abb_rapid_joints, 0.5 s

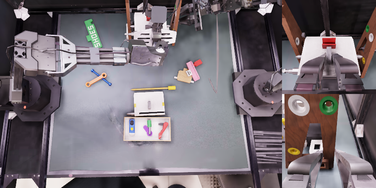R joints -68 27 28 93 59 -142, 335 -135 66, -1 93 -38, 100 2 1, 20. L joints 7 35 -15 59 75 -103, 249 -20 152, 83 5 -56, 2 -100 -6, 10. Camera -160 30 802, 21 0 -98, -2 -100 0
T_ROB_R: MoveAbsJ [-67.9,27.0,27.9,93.4,59.3,-141.8], vmax, fine, tool0;
T_ROB_R: g_MoveTo 19.7;
T_ROB_L: MoveAbsJ [7.5,35.4,-14.5,59.0,74.6,-103.1], vmax, fine, tool0;
T_ROB_L: g_MoveTo 9.9;

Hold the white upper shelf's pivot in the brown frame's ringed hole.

T_ROB_R: g_MoveTo 0.0;
T_ROB_L: MoveAbsJ [11.4,34.7,-15.7,61.5,70.4,-102.4], vmax, fine, tool0;
T_ROB_L: g_MoveTo 0.0;
